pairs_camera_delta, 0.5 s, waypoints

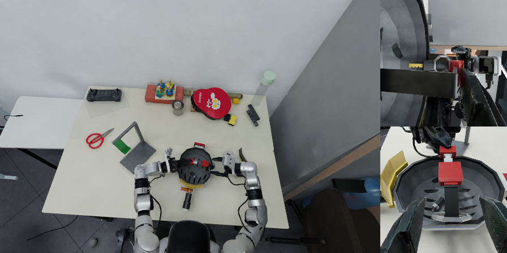R 105 186 946, -92 0 39, 21 -84 49, 57. L -5 168 953, 96 -19 21, 9 -49 -87, 11. Camera 1061, 2 -49 -87

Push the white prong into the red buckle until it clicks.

R: position x=-6 y=-4 z=-6 rotation rx=-1.3 ry=+4.9 rz=-2.9 grip=-1 | L: position x=-1 y=+0 z=+0 rotation rx=+0.0 ry=-0.1 rz=-0.2 grip=-10
